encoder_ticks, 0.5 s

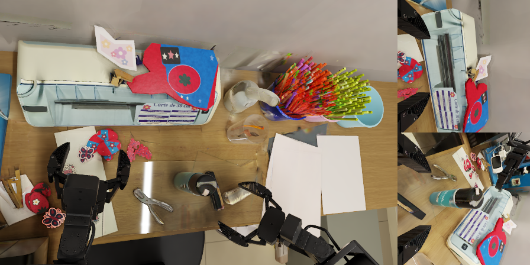R joints 50 -40 4 -141 -4 26 24, 218 -111 150, 44 63 -64, 82 -57 0, 105. L joints 34 11 2 -139 9 44 -2, 373 213 168, 81 -15 -56, -17 -99 2, 105. Camera 316 197 842, 12 -33 -94, -4 -94 32
2614,1592,2094,444,2005,2342,2322,105,2432,2176,2066,466,2149,2551,2020,105

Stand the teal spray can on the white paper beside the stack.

2490,1621,2200,457,2035,2432,2314,97,2432,2176,2066,466,2149,2551,2020,105
